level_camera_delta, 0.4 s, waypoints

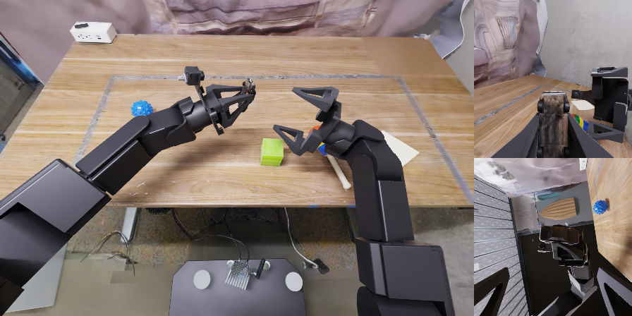R 113 338 310, -90 -15 40, -23 96 -16, 98. L 22 332 352, 90 -17 40, 38 -13 -92, 29. Base. Camera 513, 1 87 50, 100 -2 0

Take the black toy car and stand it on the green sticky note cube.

R493501500500500500501 L499490489506505494471 B500500500
